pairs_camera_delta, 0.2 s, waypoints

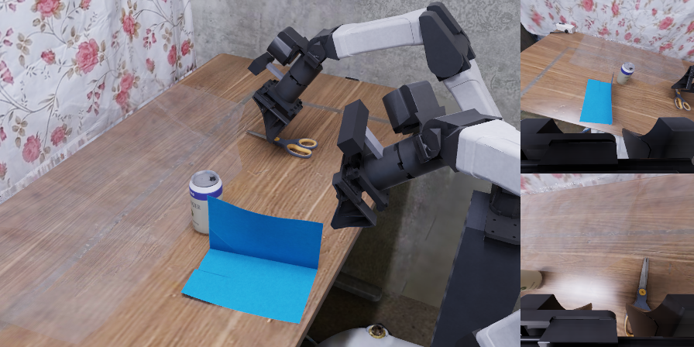R 38 -95 1276, -57 63 52, 34 -40 85, 65. L 130 59 863, -74 34 57, 24 -67 71, 61. Camera 732, 0 -82 -57

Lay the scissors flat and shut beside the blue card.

R: position x=+16 y=-13 z=+54 rotation rx=+3.0 ry=+7.6 rz=-1.3 grip=+3 | L: position x=-2 y=-11 z=-6 rotation rx=+1.2 ry=-1.2 rz=+0.3 grip=-1
